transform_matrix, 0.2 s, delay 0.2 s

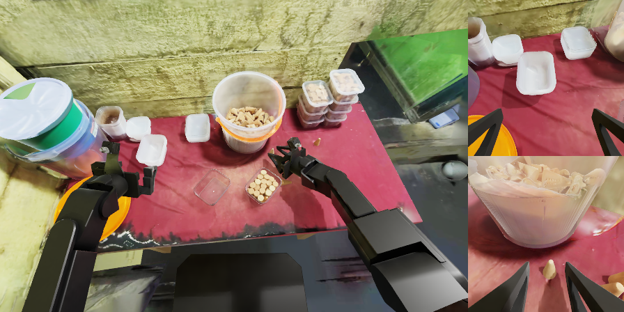R 583 -121 30, 71 60 -37, 64 -77 0, 40. L 471 287 145, 78 -11 -61, -14 -99 -1, 98. Base. Camera 218 24 654, 49 0 -87, -1 -100 0
right matrix: 0.285 0.642 0.711 0.583 0.238 -0.766 0.596 -0.121 0.928 -0.001 -0.372 0.030; gripper: 0.040
left matrix: 0.607 -0.141 0.782 0.471 -0.092 -0.990 -0.107 0.287 0.789 -0.007 -0.614 0.145; gripper: 0.098
base: 0.000 0.000 0.000

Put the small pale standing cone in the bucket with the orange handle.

right matrix: 0.287 0.641 0.711 0.590 0.238 -0.767 0.595 -0.115 0.928 -0.002 -0.373 0.025; gripper: 0.039
left matrix: 0.606 -0.142 0.783 0.472 -0.093 -0.990 -0.107 0.287 0.790 -0.008 -0.613 0.146; gripper: 0.100
